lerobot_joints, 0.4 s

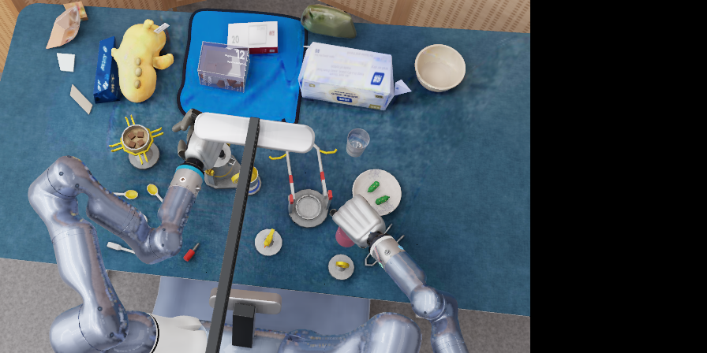R joints -14 -102 63 -108 87 20 106, 305 -202 53, -12 12 -99, 71 70 0, 54, tips -19 91 127, -31 139 139, -27 82 75, -44 82 67, -61 88 57. L joints -67 -82 -15 -122 13 89 121, 444 174 180, 20 28 -94, 83 -56 1, 29, tips 32 93 114, 58 124 134, 54 83 87, 90 89 99, 80 91 59. Camera -82 -48 1505, 32 3 -95, 11 -99 0
{"right_j1.pos": -14.4, "right_j2.pos": -102.1, "right_j3.pos": 62.8, "right_j4.pos": -108.2, "right_j5.pos": 87.2, "right_j6.pos": 20.1, "right_j7.pos": 106.2, "right_grip.pos": 51, "right_thumb_x.pos": -18.7, "right_thumb_y.pos": 90.8, "right_thumb_z.pos": 127.0, "right_index_x.pos": -31.3, "right_index_y.pos": 138.7, "right_index_z.pos": 138.8, "right_middle_x.pos": -27.0, "right_middle_y.pos": 81.7, "right_middle_z.pos": 74.6, "right_ring_x.pos": -44.1, "right_ring_y.pos": 82.4, "right_ring_z.pos": 67.5, "right_little_x.pos": -60.5, "right_little_y.pos": 87.9, "right_little_z.pos": 56.7, "left_j1.pos": -66.9, "left_j2.pos": -82.4, "left_j3.pos": -14.8, "left_j4.pos": -121.7, "left_j5.pos": 13.4, "left_j6.pos": 89.0, "left_j7.pos": 120.6, "left_grip.pos": 28, "left_thumb_x.pos": 32.1, "left_thumb_y.pos": 93.4, "left_thumb_z.pos": 114.3, "left_index_x.pos": 58.5, "left_index_y.pos": 124.0, "left_index_z.pos": 134.0, "left_middle_x.pos": 54.2, "left_middle_y.pos": 82.8, "left_middle_z.pos": 86.7, "left_ring_x.pos": 90.1, "left_ring_y.pos": 89.1, "left_ring_z.pos": 99.4, "left_little_x.pos": 80.3, "left_little_y.pos": 90.8, "left_little_z.pos": 58.9}

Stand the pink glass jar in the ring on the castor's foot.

{"right_j1.pos": -14.2, "right_j2.pos": -102.1, "right_j3.pos": 62.8, "right_j4.pos": -108.1, "right_j5.pos": 87.5, "right_j6.pos": 20.2, "right_j7.pos": 106.0, "right_grip.pos": 1, "right_thumb_x.pos": -18.4, "right_thumb_y.pos": 91.9, "right_thumb_z.pos": 126.1, "right_index_x.pos": -31.4, "right_index_y.pos": 137.4, "right_index_z.pos": 138.7, "right_middle_x.pos": -27.0, "right_middle_y.pos": 81.7, "right_middle_z.pos": 74.5, "right_ring_x.pos": -44.1, "right_ring_y.pos": 82.4, "right_ring_z.pos": 67.5, "right_little_x.pos": -60.5, "right_little_y.pos": 87.9, "right_little_z.pos": 56.7, "left_j1.pos": -66.9, "left_j2.pos": -82.4, "left_j3.pos": -14.8, "left_j4.pos": -121.7, "left_j5.pos": 13.4, "left_j6.pos": 89.0, "left_j7.pos": 120.6, "left_grip.pos": 32, "left_thumb_x.pos": 31.8, "left_thumb_y.pos": 93.7, "left_thumb_z.pos": 113.9, "left_index_x.pos": 58.5, "left_index_y.pos": 124.0, "left_index_z.pos": 134.0, "left_middle_x.pos": 54.2, "left_middle_y.pos": 82.8, "left_middle_z.pos": 86.7, "left_ring_x.pos": 90.1, "left_ring_y.pos": 89.1, "left_ring_z.pos": 99.4, "left_little_x.pos": 80.3, "left_little_y.pos": 90.8, "left_little_z.pos": 58.9}
